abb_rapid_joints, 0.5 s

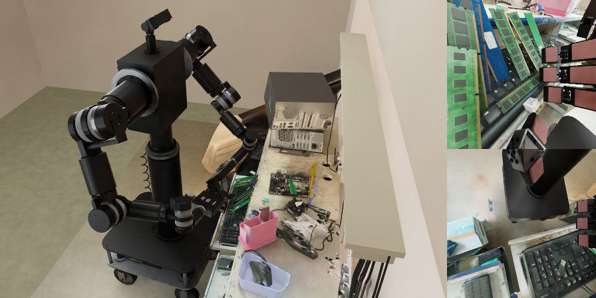R joints 113 -73 -99 -75 -86 -85 105, 296 -240 22, -77 51 -38, 63 52 -58, 100, tips -32 88 164, 24 193 213, 20 219 189, 21 238 158. L joints 47 90 141 33 63 78 157, 336 45 -83, -36 -22 -91, -36 93 -8, 39, tips -21 -99 158, -26 -136 152, -38 -157 129, -37 -176 103. Camera 864 -1477 1323, -28 78 -56, 94 34 0
T_ROB_R: MoveAbsJ [112.7,-72.7,-99.2,-75.2,-86.2,-85.0,105.2], vmax, fine, tool0;
T_ROB_R: g_MoveTo 100.0;
T_ROB_R: Set_thumb [-32.2,87.8,164.5];
T_ROB_R: Set_index [23.8,193.0,213.3];
T_ROB_R: Set_middle [20.4,219.3,189.3];
T_ROB_R: Set_ring [20.5,237.8,158.2];
T_ROB_L: MoveAbsJ [46.7,90.1,141.4,33.4,62.8,78.2,157.0], vmax, fine, tool0;
T_ROB_L: g_MoveTo 38.6;
T_ROB_L: Set_thumb [-20.7,-98.6,157.6];
T_ROB_L: Set_index [-26.1,-136.0,152.3];
T_ROB_L: Set_middle [-38.0,-157.0,129.4];
T_ROB_L: Set_ring [-37.1,-175.7,102.9];

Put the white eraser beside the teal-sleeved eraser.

T_ROB_R: g_MoveTo 99.6;
T_ROB_R: Set_thumb [-31.5,88.4,163.9];
T_ROB_R: Set_middle [20.9,219.5,189.5];
T_ROB_R: Set_ring [21.1,238.1,158.4];
T_ROB_L: MoveAbsJ [45.7,91.0,141.7,30.7,62.3,78.8,158.2], vmax, fine, tool0;
T_ROB_L: g_MoveTo 38.1;
T_ROB_L: Set_thumb [-21.0,-98.7,157.2];
T_ROB_L: Set_index [-23.3,-135.0,151.1];
T_ROB_L: Set_middle [-38.2,-156.4,129.0];
T_ROB_L: Set_ring [-37.3,-175.2,102.5];
